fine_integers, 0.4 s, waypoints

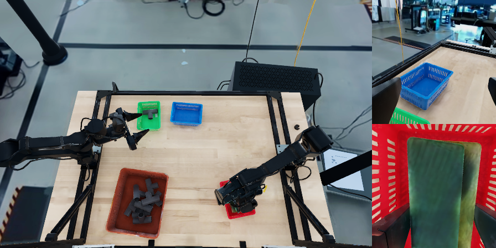R -165 -200 29, -13 -2 -99, -24 97 1, 56. L 110 196 187, 43 -90 -11, -90 -43 7, 80. Camera -297 13 1031, 43 0 -90, 1 -100 0
-16510,-19950,2885,3659,-29869,37,5565,11008,19563,18717,16447,-9577,14085,7980

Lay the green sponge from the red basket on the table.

-16466,-19948,2873,3647,-29881,64,3155,11008,19563,18716,16447,-9578,14086,7980
